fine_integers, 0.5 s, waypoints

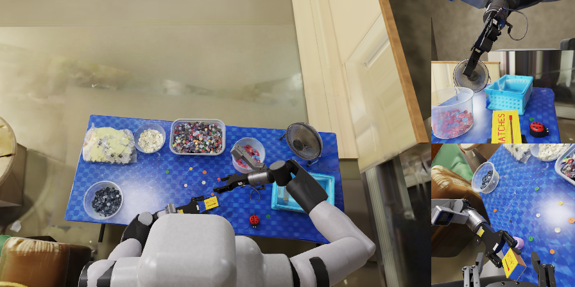R 307 -57 263, -4 81 -59, 66 -42 -62, 70. L 247 -5 142, 26 -96 -9, -97 -26 0, 42. Camera 58 -22 1419, 34 -2 -94, -2 -100 1
30700,-5660,26330,-20702,-8078,-3658,7000,24732,-545,14207,14736,-11336,13495,4180

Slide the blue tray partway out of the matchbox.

28560,-7182,21899,-17391,-13630,-5577,7040,24705,-573,14201,14746,-11328,13511,0
